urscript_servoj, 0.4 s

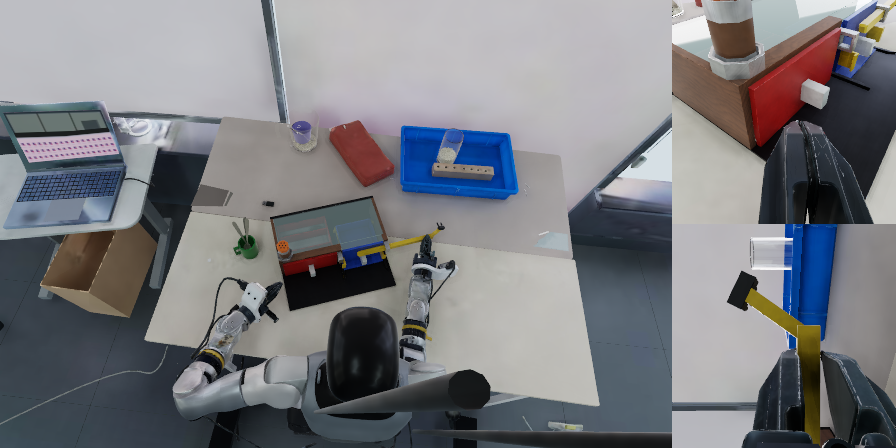R joints -26 3 -19 21 79 -1 0, 424 -194 64, 98 -17 -6, -7 -4 -100, 12. L joints 26 75 -11 -11 -59 -26 -21, 248 203 90, 80 -55 -25, -57 -82 -1, 0. Camera -101 41 1093, 48 2 -88, 7 -100 1
servoj([-0.4536, 0.0538, -0.3297, 0.3619, 1.3742, -0.0098, 0.0067]) # right
rq_move(218) # right
servoj([0.4519, 1.3137, -0.1905, -0.2005, -1.0306, -0.4471, -0.3711]) # left
rq_move(255) # left

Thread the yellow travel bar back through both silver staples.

servoj([-0.4188, 0.1103, -0.2817, 0.3159, 1.3508, -0.0532, -0.0062]) # right
rq_move(233) # right
